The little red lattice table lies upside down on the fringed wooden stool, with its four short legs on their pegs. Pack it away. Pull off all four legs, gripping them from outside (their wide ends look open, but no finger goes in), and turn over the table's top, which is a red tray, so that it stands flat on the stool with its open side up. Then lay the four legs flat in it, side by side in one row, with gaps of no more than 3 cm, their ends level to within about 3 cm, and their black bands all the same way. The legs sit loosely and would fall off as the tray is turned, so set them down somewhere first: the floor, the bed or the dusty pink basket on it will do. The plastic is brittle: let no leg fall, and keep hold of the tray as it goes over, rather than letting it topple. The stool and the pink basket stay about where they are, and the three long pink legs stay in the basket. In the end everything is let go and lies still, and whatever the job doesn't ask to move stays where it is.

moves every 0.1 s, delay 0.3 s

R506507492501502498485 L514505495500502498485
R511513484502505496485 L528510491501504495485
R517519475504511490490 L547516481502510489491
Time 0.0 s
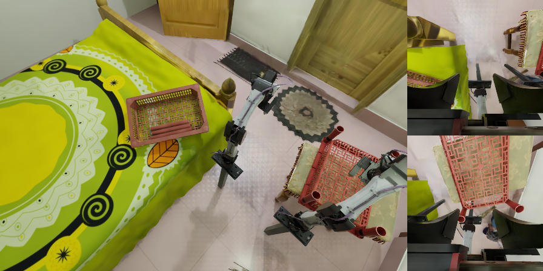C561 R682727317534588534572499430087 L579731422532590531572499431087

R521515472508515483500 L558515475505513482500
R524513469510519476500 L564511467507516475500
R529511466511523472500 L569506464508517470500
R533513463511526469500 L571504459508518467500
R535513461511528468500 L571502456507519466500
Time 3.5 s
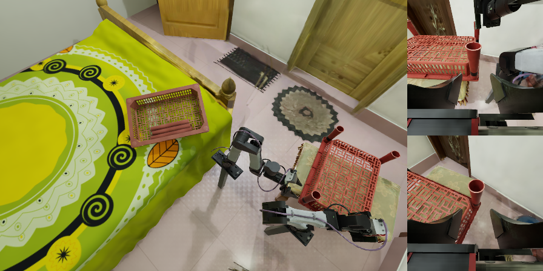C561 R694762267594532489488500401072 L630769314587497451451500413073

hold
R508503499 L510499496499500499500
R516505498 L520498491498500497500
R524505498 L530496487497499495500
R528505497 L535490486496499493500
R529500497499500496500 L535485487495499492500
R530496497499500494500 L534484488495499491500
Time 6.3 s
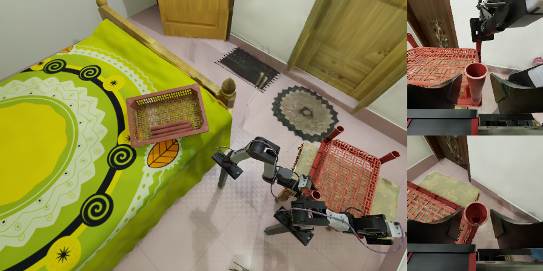C561 R714768265594532489488500401072 L648766305587485453453500412065

L500500500500500500462
L500500500500500500462
L500485500
L500470500
L500454501
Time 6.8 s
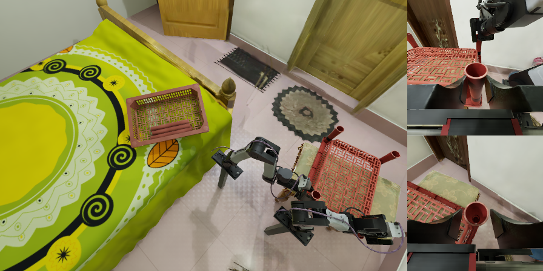C561 R714768265594532489488500401072 L648766305587485453453500412040

L500439502
R500500499500500500460 L503444521496496501490
R500500499500500500460 L506460540493492504490
R500500500500500500460 L507486563489488508490
R500500501500499500461 L506499574485486509490
R500500500500499500462 L498505579483486509490
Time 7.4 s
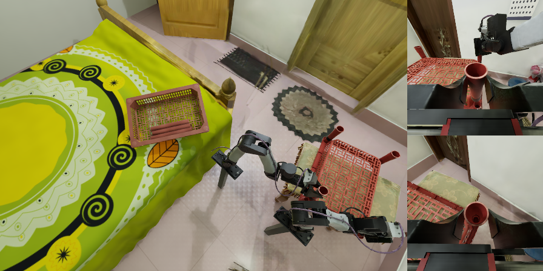C561 R714768265594532489488500401048 L650747309588479456455499411040

R500500500500500500462 L491506578481487508490
L484501576480487506490
L481499574479487505490
R500485501 L475500571479488505490
R500471501 L471502569479489505490
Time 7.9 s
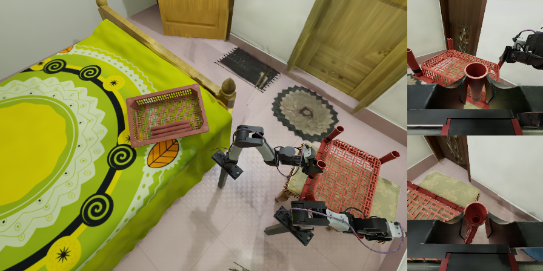C561 R714768265594532489488500401039 L654746343597481483480480404040

R499456501 L465505566479490505490
R496450502500499500490 L462507563479490505490
R493458516501493503490 L458509558479491506490
R491469530502486507490 L454510554478491506490
R488485550503478509490 L449512550478491507490
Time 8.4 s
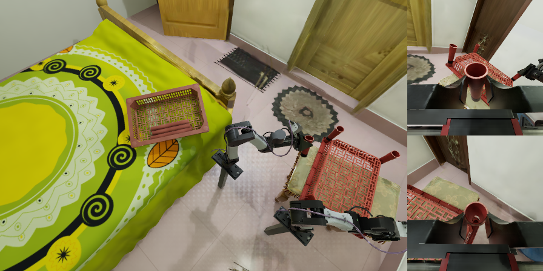C561 R716756264595528489488500401039 L646744380597483514505457410040

R486495567503472509490 L446514546477491507490
R482502574503470509490 L442518541476492507490
R479501575503469508490 L440521537475492507490
R476497572503470507490 L436523530474492507490
R474495571503470506490 L435523524474493507490
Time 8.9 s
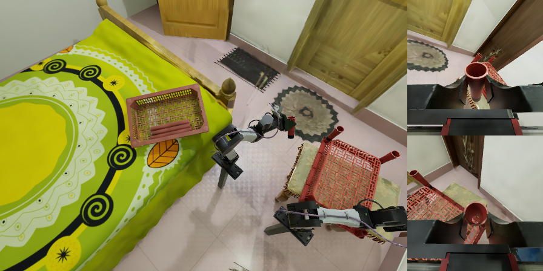C561 R717740278596528508508502400039 L627741410591490541527439425040

R470497570503469506490 L432519517474493506490
R467498568502469506490 L432515512474493504490
R464499566502470506490 L432508503475493502490
R462498566502470506490 L431507497476494501490
R460499565502470506490 L431508490476494501490
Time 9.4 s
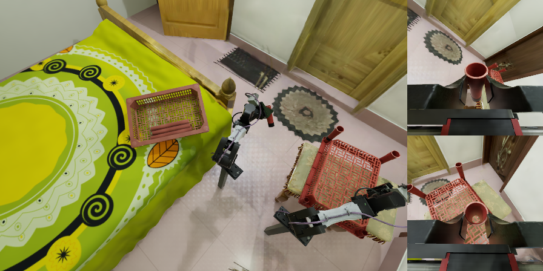C561 R711736304586529541541506409039 L600746431579506561545427449040

R459500564502470506490 L432510485476495501490
R457501563502469506490 L435512480476496501490
R456502562502469505490 L437516477476496500490
R455502560503469504490 L439519472476496499490
R455500560503470503490 L440518468477495498490
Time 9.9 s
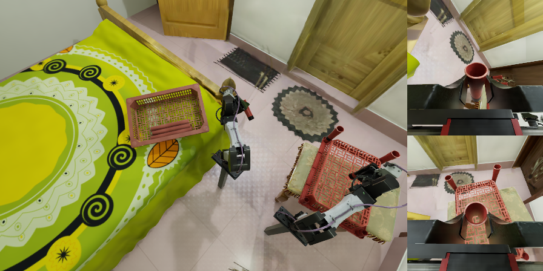C561 R699732334560529574575510435039 L560745441558527577558420485040

R455497560504470502490 L443515463478495497490
R454495561506469501490 L446514460479495497490
R452496558506469501490 L450513456480494496490
R450497557506469501490 L451513454480493496490
R447497554506469500490 L451514451480492496490
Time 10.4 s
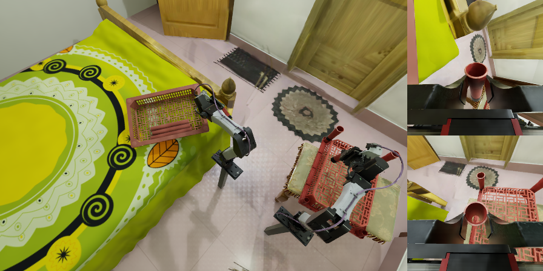C561 R685734356530531590592516464039 L527750440539548579561423517040

R445496551507468500490 L452514451479491496490
R442497547507468501490 L454515449479490496490
R440498544506468501490 L456515448479489496490
R436499540506468501490 L456515447479488495490
R433499537505468502490 L456516447480488495490
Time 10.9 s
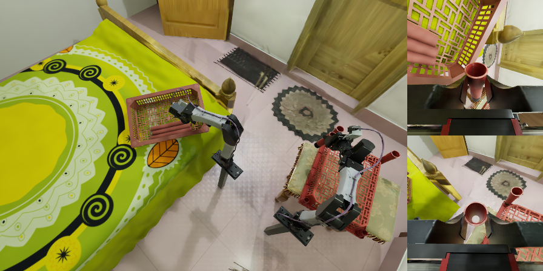C561 R667735382490526596598519505039 L490756426519567572556433548040

R431500532505468502490 L456517447480487495490
R431502529504468502490 L457518447480487494490
R432504524504469502490 L459518447480486494490
R433505520503471502490 L459518446480485494490
R445506512501478502490 L464518442481484493490
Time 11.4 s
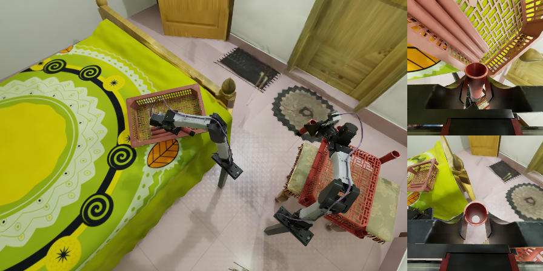C561 R644735401454520587589518542039 L461763408500582557545449573040

R456505507500485502490 L466518438481483493490
R474505501499492502490 L472518434481482492490
R486505499498495502490 L476518432481482492490
R493506499498497502490 L482519431482482492490
R494506498498497502490 L486521431483482492490
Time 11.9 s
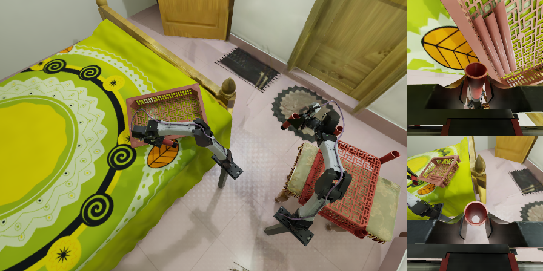C561 R623735410432516572574516566039 L433770386484592535529471591040

R494507498497497502490 L493531445484483491490
R494507498497497502490 L496541459486485491490
R494508498497497502490 L498548480490489492490
R495506498497498502490 L495550491493492494490
R496504498 L500546499496495494490
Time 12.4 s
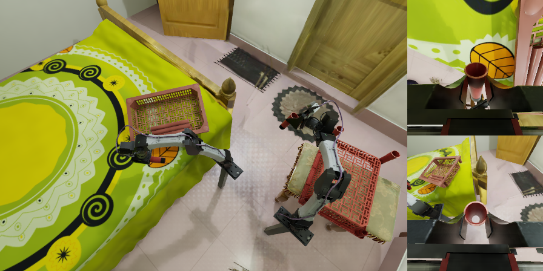C561 R622735410431515571573515567039 L417779359476597510507491599040

R498502499 L503541502498497494490
R499502499 L507533504499499494490
R500502499 L509528505499499495490
R500502500 L512525505500500494490
R500502500 L514524505500500494490
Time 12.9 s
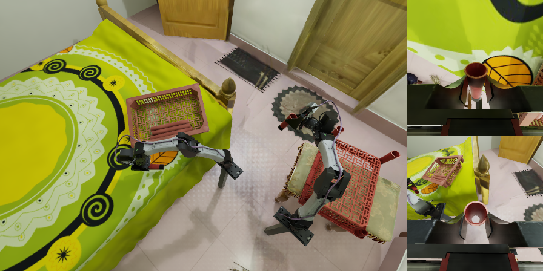C561 R620736410430515569571517568039 L413794354477597501498499600040

R500502500 L513516506500500494490
R500502500 L513512506500500494490
R500502500 L513508506500500494490
R500502500 L515508506500500493490
R500502500 L516508506500500492490
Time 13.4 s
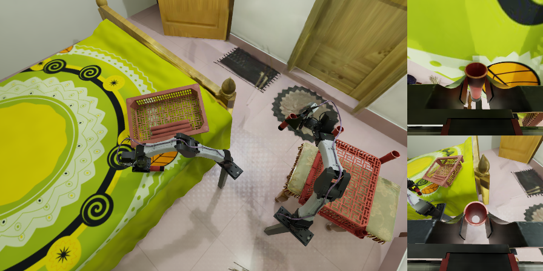C561 R620736410430515569571518568039 L412801353476597500498499600040

R500502500 L517509506500500492490
R500502500 L517508506500500492490
L515508506501500493490
L511505504501500494490
L508503501501500496490
